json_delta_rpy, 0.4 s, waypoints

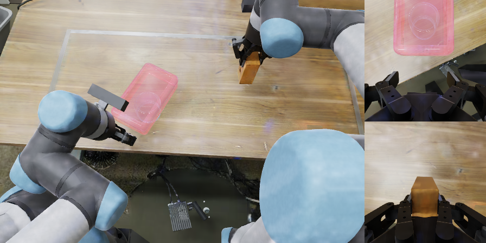R 517 -135 198, 0 0 -100, 7 -100 0, 35. L 306 229 141, 27 -14 -95, -44 -90 0, 85. Camera -11 48 896, 42 0 -91, 4 -100 2

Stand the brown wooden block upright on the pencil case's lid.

{"right": {"position": {"x": -11.8, "y": 137.5, "z": 28.6}, "rotation": {"roll": 0.0, "pitch": -0.3, "yaw": 0.0}, "grip": 0.00}, "left": {"position": {"x": 0.1, "y": -0.1, "z": 0.1}}}
